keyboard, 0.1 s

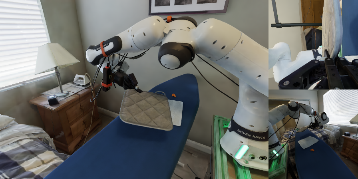R 22 292 583, 66 24 -71, -17 97 17, 6. Camera 434, 0 43 90, 100 1 0

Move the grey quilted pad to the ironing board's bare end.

> a8 f2 s13 e2 x6
